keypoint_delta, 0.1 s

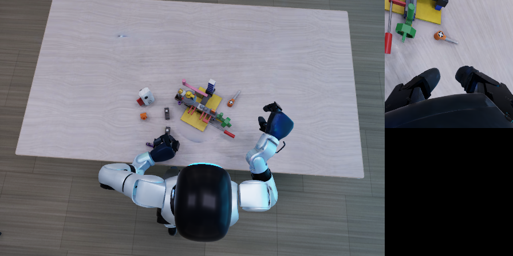R 262 808 242, -24 79 56, 41 -44 80, 21, tips -16 75 127, -15 103 125, -51 51 54. L -106 958 187, 1 47 88, 100 1 -2, 19, tips 1 69 126, 2 94 130, 43 43 56. Camera 996, 0 97 23, 100 0 0

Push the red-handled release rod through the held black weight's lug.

R500500500497503495503498505t500500500i500499500m500500500 L505439508513505492551510495t500500500m500500500
